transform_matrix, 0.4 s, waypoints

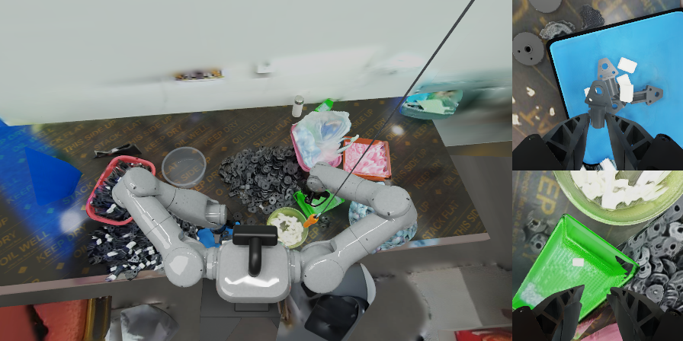R 373 -256 137, 9 -3 -100, 42 91 1, 31. L 200 162 62, -1 -1 -100, -100 -3 1, 16. Camera -134 3 1358, 46 0 -89, 3 -100 2
right matrix: -0.904 0.418 0.088 0.373 0.417 0.908 -0.027 -0.256 -0.091 0.012 -0.996 0.137; gripper: 0.031
left matrix: 0.031 -0.999 -0.009 0.200 -0.999 -0.031 -0.007 0.162 0.007 0.010 -1.000 0.062; gripper: 0.016

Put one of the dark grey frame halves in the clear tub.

right matrix: -0.904 0.418 0.087 0.372 0.417 0.909 -0.026 -0.256 -0.090 0.012 -0.996 0.137
left matrix: 0.033 -0.999 0.007 0.293 -0.998 -0.033 -0.058 0.208 0.058 -0.005 -0.998 0.118; gripper: 0.000
